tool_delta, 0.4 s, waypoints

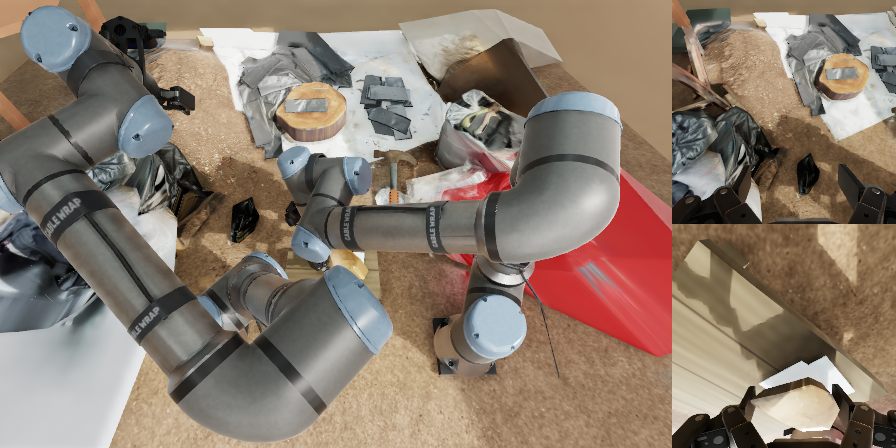R 30 915 384, 33 87 -38, 67 6 74, 78. L -326 586 572, 2 88 48, 100 -2 -1, 88. Camera 1002, 2 88 48, 100 -2 0

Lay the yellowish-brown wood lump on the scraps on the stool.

R499500496500500500509
